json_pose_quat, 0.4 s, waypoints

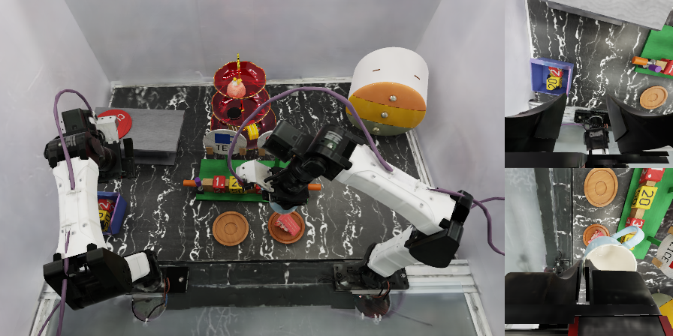R 121 -57 243, -6 42 -90, 100 6 -4, 6. L 230 368 204, 45 6 -89, 14 -99 0, 66. Camera -189 3 940, 51 1 -86, -1 -100 -2
{"right": {"position": [0.121, -0.057, 0.243], "rotation": [0.170, -0.671, -0.709, -0.136], "gripper": 0.006}, "left": {"position": [0.230, 0.368, 0.204], "rotation": [0.016, -0.970, -0.069, -0.231], "gripper": 0.066}}

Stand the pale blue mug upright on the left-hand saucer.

{"right": {"position": [0.125, 0.023, 0.193], "rotation": [0.225, -0.430, -0.869, -0.103], "gripper": 0.000}, "left": {"position": [0.229, 0.368, 0.204], "rotation": [0.019, -0.971, -0.068, -0.229]}}
